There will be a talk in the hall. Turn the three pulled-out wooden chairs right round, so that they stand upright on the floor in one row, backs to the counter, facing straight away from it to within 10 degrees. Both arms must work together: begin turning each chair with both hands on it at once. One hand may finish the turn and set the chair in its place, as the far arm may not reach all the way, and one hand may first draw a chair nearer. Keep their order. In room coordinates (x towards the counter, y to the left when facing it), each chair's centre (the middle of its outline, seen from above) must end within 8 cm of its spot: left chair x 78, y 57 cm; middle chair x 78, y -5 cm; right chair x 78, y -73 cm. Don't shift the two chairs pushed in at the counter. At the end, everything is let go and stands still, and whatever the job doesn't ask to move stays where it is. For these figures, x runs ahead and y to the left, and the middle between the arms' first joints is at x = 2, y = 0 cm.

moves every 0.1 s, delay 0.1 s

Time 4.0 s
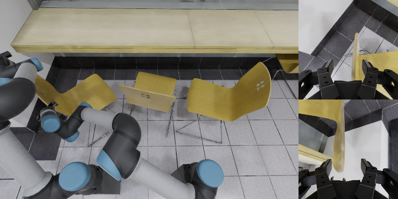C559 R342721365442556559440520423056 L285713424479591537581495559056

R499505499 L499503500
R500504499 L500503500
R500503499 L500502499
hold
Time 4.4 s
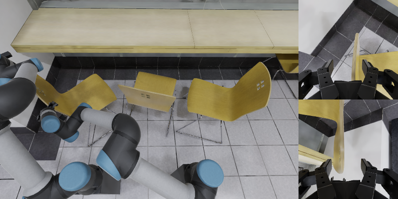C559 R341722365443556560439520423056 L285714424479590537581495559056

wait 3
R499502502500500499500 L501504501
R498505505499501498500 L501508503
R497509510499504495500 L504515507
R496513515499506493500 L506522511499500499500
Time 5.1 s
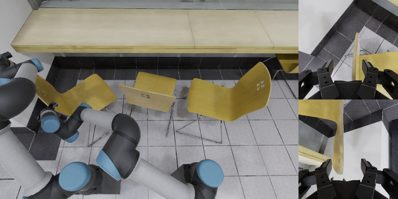C559 R341723365443557560439520423056 L284715424479591537581495559056

R492517519499506494500 L505527514
R488519521499504495500 L504531516
R485521522499503497500 L502532517
R483521523 L500532518
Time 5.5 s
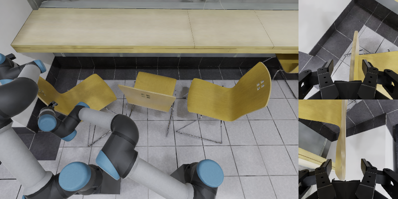C559 R339726368449560561437522426056 L285721427480591536580495559056

R485518521 L499527516
R487515519 L499523514
R492511514 L500515511
R495507510 L500509508
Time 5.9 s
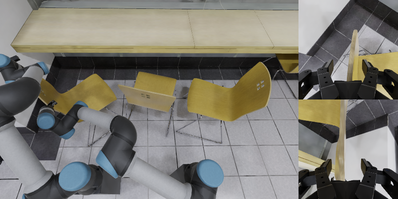C559 R335731373450561562437523426056 L285728430480591536580495559056

R497504507500500500460 L500505506500500501460
R499502506500500500460 L501502505500500501460
R500500505500500500460 L501501504500500501460
R500500504 L501500503
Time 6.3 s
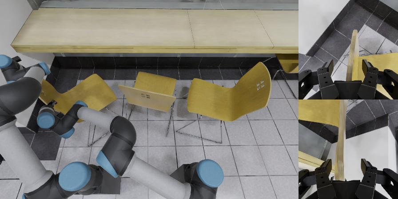C559 R334733374450561562436523426051 L285730431479591536580495559052

R500499503501500500460 L501499503500501500460
R500500502501500500471 L500499502500501500471
R500500501500500500485 L499500500500500500485
R500500500500500500488 L499500499500500500488
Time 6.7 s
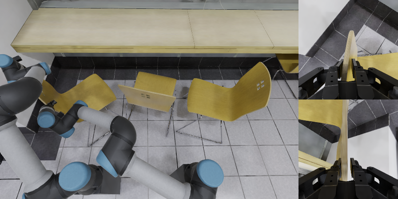C559 R334732375450561562436523426014 L285730432479591536581495559016

R500500499500500500493 L499500499500500500489
R500500499500500500494 L499500498500500500489
R500500499500500500494 L499500498500500500489
L499500498
R501497501 L500498500
R502494503 L500495503
R503490508499500501490 L502492508499500500490
R505486513498500501490 L504489513498500501490
R506482518 L505487518
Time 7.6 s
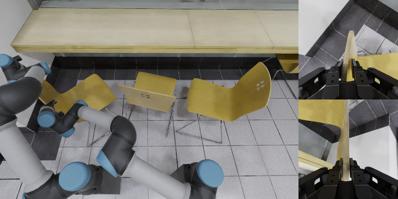C559 R335732376450561561437522426011 L286730433480591535581495559015

R507479521497500501490 L506485521497500501490
R506477523497500501490 L505483524
R505475524497500501490 L505483525497500501490
R504474525497500502490 L504483525
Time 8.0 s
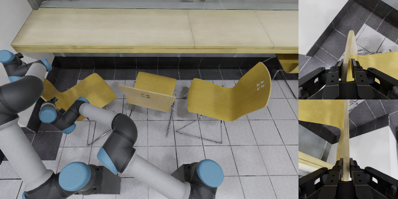C559 R336731380450563560437521425011 L287728436479592533581497559015

R503472524497500502490 L503483525498500501490
R503473518498498501490 L498485514498497501490
R503474511499497501490 L494487503499495501490
R505476502500494500490 L490489489499492500490
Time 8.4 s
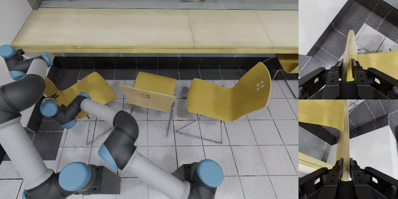C559 R337728385450565557437518424011 L288726441479593530581499559015

R507477495500492500490 L488490478499490500490
R510477489501490500490 L488490467500488500490
R512478484501489501490 L489489460500487500490
R514478480502489502490 L491488455500487501490
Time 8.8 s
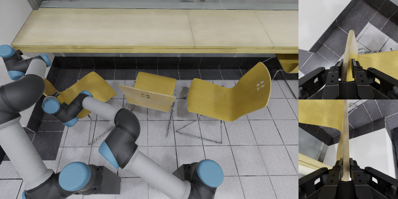C559 R339727384448566553442518420010 L286726437478594527576499565015

R515479479502489502490 L493488453501487501490
R516479478502489502490 L494488452501487501490
R517479478503489502490 L495488451501487501490
R517479479503488502490 L496489451501487501490
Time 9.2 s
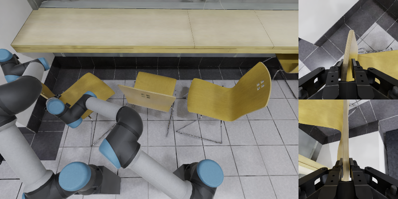C559 R343727379443567548450519415010 L284726426475594524569500573015

R516480479503488503490 L497489451501487502490
R516480479503488503490 L497489451501487502490
R516480480502489503490 L498489451501487502490
R516479480502489503490 L498489450501487502490
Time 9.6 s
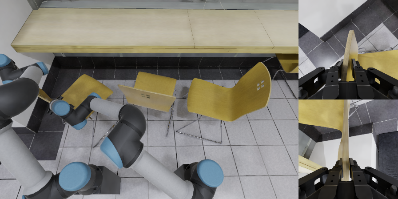C559 R347727373439567543459520411011 L284726414472594521561500579015

R516479481502489503490 L499489450501487502490
R515479481503489503490 L499490450501487501490
R515480482503489503490 L499490450501486501490
R515480483503489503490 L500490450501486501490
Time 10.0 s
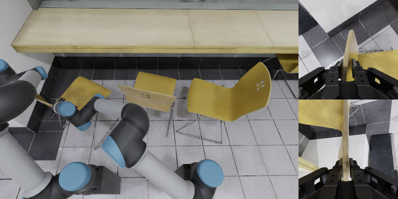C559 R352726367435566536468520407011 L284725400470594517551501586015

R515480484503489503490 L500491450501486502490
R515480484503489503490 L501491450501487502490
R514480485503489503490 L502491451501487502490
R514480485503489503490 L502491451501487502490
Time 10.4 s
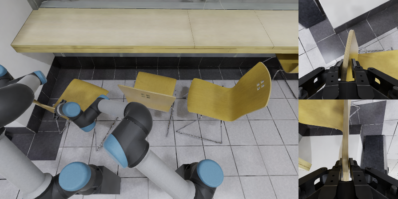C559 R355726363432566531476520405011 L285725390468594513543501590015

R514480486503489503490 L503491452501487502490
R513480487503489503490 L503491452501487501490
R513480487503489503490 L503491452501487501490
R512480488503489503490 L504491453501487501490
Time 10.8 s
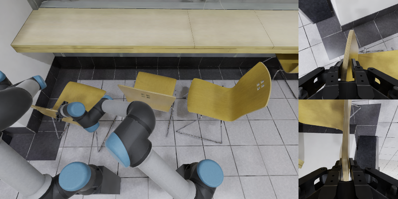C559 R359726359429566525485521403011 L286725379467594510533502594015

R512481488502489503490 L504492454501487501490
R511481489502489503490 L505492455501487502490
R511481489502489503490 L505492455501487502490
R510481489503490503490 L506492456501488502490
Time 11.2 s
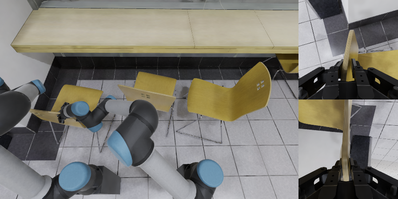C559 R362726356427565518494521402011 L288725368466594506523502597015

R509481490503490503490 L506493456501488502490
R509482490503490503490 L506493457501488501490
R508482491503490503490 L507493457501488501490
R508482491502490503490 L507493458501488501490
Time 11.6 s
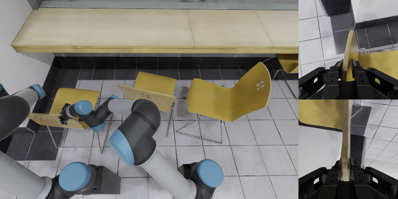C559 R365726353425565512503522402012 L290724357465594503514502599015

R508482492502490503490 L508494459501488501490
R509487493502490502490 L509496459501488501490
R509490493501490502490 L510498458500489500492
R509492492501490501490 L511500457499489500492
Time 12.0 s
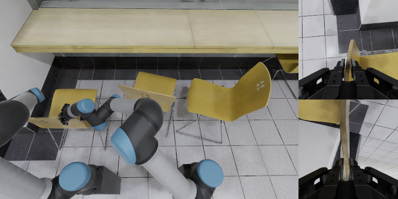C559 R366723350423563506511523403011 L291723349464593501504501600012

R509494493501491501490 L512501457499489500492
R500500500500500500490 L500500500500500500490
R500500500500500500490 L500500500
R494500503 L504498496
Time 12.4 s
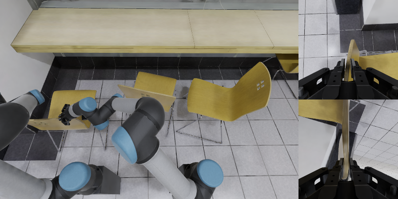C559 R367723348422563501517524404010 L292722345464593500501500600012

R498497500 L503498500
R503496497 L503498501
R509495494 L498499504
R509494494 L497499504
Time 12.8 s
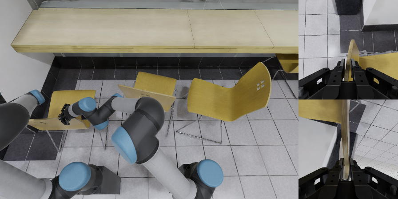C559 R367722349422563502517524404010 L292722345463593500501500600011

R503495496 L501497502
R496495499 L504493501
R490495501 L507490500
R491495501 L506491500
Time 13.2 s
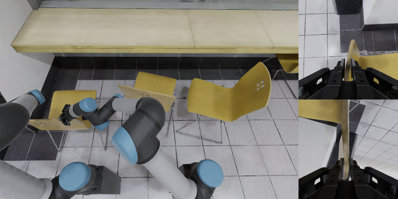C559 R368722348423563502517523404010 L293722345463593500501501600011

R496494498 L501492503
R499494496 L499495507
R498494497 L498497507
R498494497 L498497506
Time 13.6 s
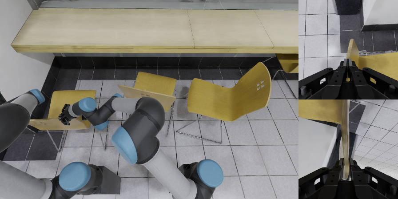C559 R368722348423564502517523404010 L293720346463593500501500600002

R498494497 L499498505
R498494497 L500499503
R498494497 L501499503
R498494497 L501500502
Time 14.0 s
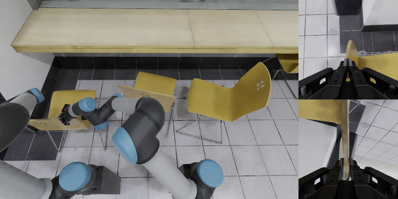C559 R368722348423564502516523404010 L292720347463593500501500600002

R498494497 L501500502
R499494499 L501503498500499499498
R499493501 L501505494
R500492501 L503507486499497499498
R501491501501499502490 L504509480499496499498
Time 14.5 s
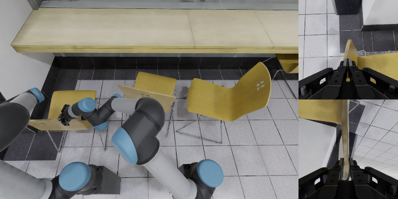C559 R367722348423564502516523404010 L293720347464593500501500600002

R502491500501497502490 L506509473499494499498
R503490499501495503490 L507507468499493500498
R505490498502494503490 L509507463499491499498
R500500500500500500490 L500500500500500500498
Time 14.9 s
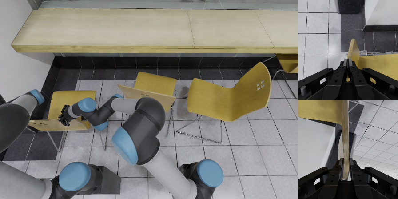C559 R368722347423564500519523404010 L293721344464593499498500600002

R500500500500500500490
R496500506 L498499506
R496500505 L499499505
R497500505 L499500503
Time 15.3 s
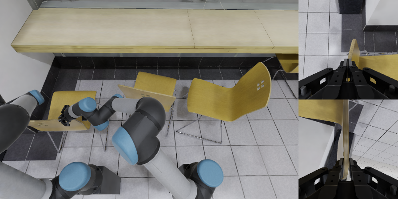C559 R368722346423564500519523404010 L293721343464593499497500600002

R498500505
R499500505
R499500504
R500500504
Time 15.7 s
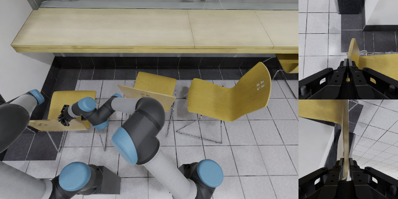C559 R367722347423564500519522404010 L293721344464593499498500600002

R500499506 L500502497
R500499508501502501490 L501503495
R501499509 L502505491499499500498
R501499510502501502490 L503506486
R502498509 L505507480498497499498
R503498507502499502490 L506508475498496499498
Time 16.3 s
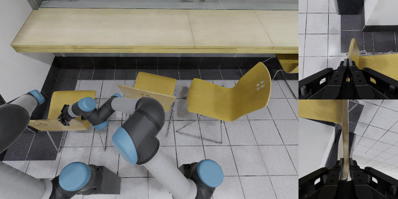C559 R367722347423564500518523404010 L293721344463593500498500600002

R504498505502497502490 L508508471498494499498
R505498502502495502490 L509508469498493499498
R505498501501494502490 L510507467498492499498
R505498500501494501490 L511507467498492498498
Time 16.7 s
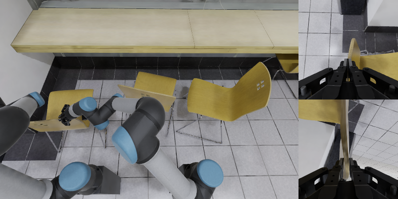C559 R368723347422563499520524405011 L294721339463593498495500600002

R505497499501494501490 L511507467498492498498
R500500500500500500490 L500500500500500500498
R500500500500500500490
L498499506
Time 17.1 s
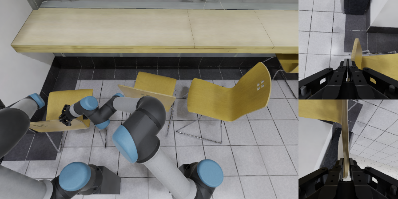C559 R368722347422563497524524406010 L295721336463593497492500600002

R499500502 L498498506
L499498504
L499499502
hold
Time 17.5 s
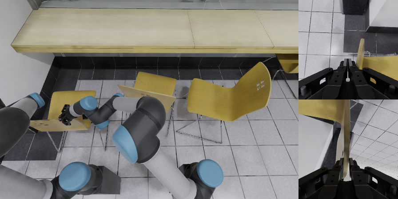C559 R368722347422563497523524406010 L295721338463593498493500600002

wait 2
L500501499
R500500502500501500490 L501503497499500499498
R500500502 L502504495
R501500503 L502505493499499499498
R501499502 L503505490
R502499502 L504505487499497499498
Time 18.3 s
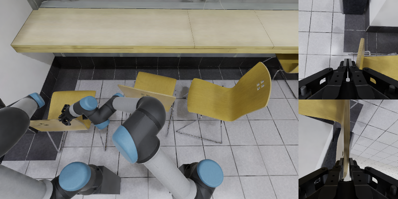C559 R368722347422563497523524406010 L295721337463593497493500600002

R503499501501499501490 L504504485499496499498
R503499500501498501490 L505502483499495499498
R504499499501497501490 L505501482499495500498
R504499498501496501490 L506500481499495500498
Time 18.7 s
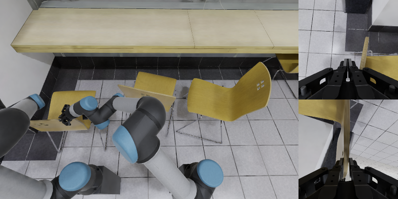C559 R368722347422563497523524406010 L296723335464593496491501600002

R504499498500495500490 L506500480500495500498
R504499497500495500490 L506499479500494500498
R504499497500495500490 L506499479500494500498
R504499497500495500490 L506499479500494500498
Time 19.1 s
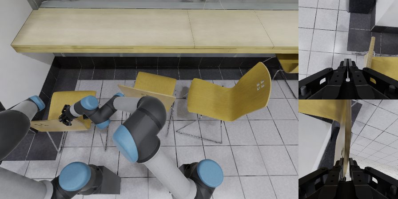C559 R369722346422563495526524407011 L297723331465593494487502599002

R504499497500495500490 L506499480500494500498
R504499497500495501490 L506499480500494500498
R504499496500495501490 L506499480500494500498
R504499496500495501490 L506499480500494500498
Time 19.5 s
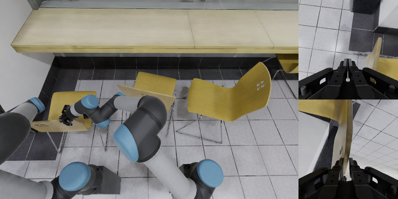C559 R370722345422563491530524408011 L299723326465593492482501598002

R504499496500495500490 L506499480500494501498
R504499496500495500490 L506500480500495501498
R504499497500495500490 L506500480500495501498
R504499497500495500490 L506500481500495500498
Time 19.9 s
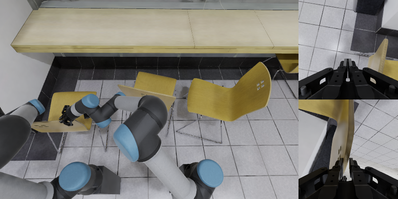C559 R370722344423562489533525409011 L300723323465593491478501598002

R503499497500495501490 L506499481500494500498
R503499497500495501490 L506499481500494500498
R503500496500494501490 L507499481500494500498
R503500496500494500490 L507499481500494500498
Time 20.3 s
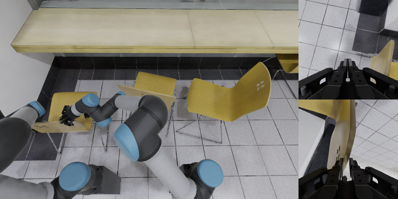C559 R371722343423562486537525410012 L301723319466593490475501597002

R503500496500494500490 L507499481500494500498
R503500497500495500490 L507499482500494500498
R503500497500495500490 L506499482500495500498
R502500498500495501490 L506499482499495500498
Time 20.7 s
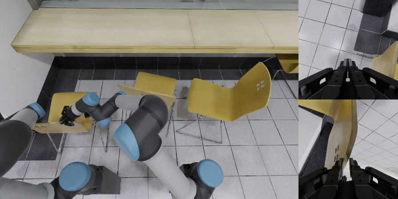C559 R371722342424562482541525412012 L303723315466593488470501595002

R502500498500495501490 L506500482499495500498
R502500498500495501490 L507500482499495500498
R502500497500495500490 L507500482500494501498
R502500497500495500490 L507500482500494501498
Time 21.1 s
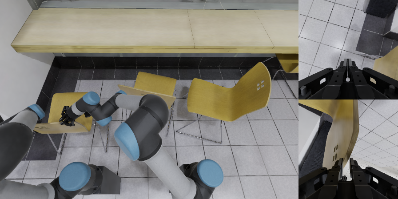C559 R371722341424562480544525414013 L304723311467593486467502594002

R501500497500495500490 L507499482500494501498
R501500498500495500490 L507499482500494500498
R501500498500495500490 L507499482500495500498
R501500498500495500490 L507499483500495500498
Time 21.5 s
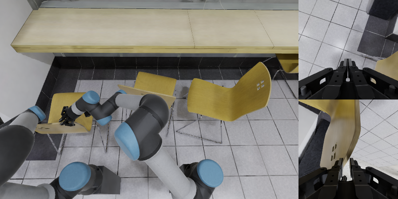C559 R371722341425562477547525415013 L305723308467593485463502593002

R501500497500495501490 L507500483500495500498
R501500497500495501490 L507500483500495500498
R501500497500495501490 L507500483500494500498
R501500497500495501490 L507500483500494500498
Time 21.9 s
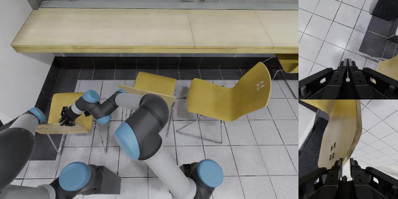C559 R372722340426562474550525417013 L307723304468593484459502591002

R501500498500495500490 L507500483500494500498
R501500498500495500490 L507500483500495500498
R501500498500495500490 L507499483500495500498
R501500498500495500490 L507499484500495500498
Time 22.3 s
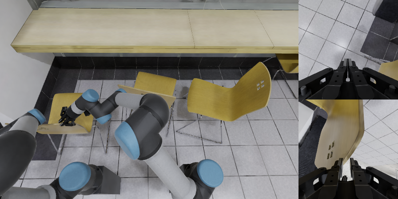C559 R372722339427562471553526419014 L308723301469593483455502589002

R500500497500495500490 L507499484500495500498
R500501497500495500490 L507500484500495501498
R500501497500495500490 L507500484499495501498
R500501497500495500490 L507500484499494501498
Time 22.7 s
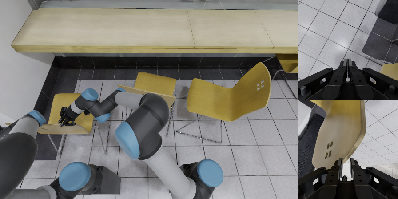C559 R372722339428562469556526422014 L310723298470593482452502588002

R500501497500495501490 L507500484499494500498
R500501498499495501490 L507500484500494500498
R500501498499495501490 L507500484500495500498
R500502498499495500490 L507500485500495500498
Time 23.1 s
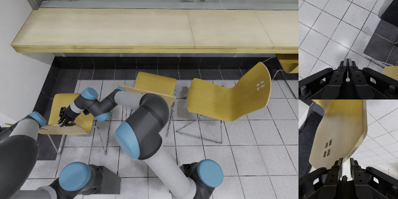C559 R371721338429562466559526424014 L311723295470593480448502586002

R500503498500495500490 L507500485500495500498
R499503498500495500490 L507500485500495500498
R499503498500495500490 L507500485500495500498
R499504498499495500490 L507500485500495500498
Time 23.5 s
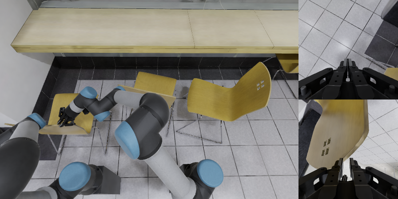C559 R371721337431562463562526426013 L313723292471593479445502584002

R499504498499495500490 L507500485500495500498
R499504498499495500490 L507500485500495500498
R499504498499495500490 L507500485500495500498
R499505498500495500490 L507500485500495500498
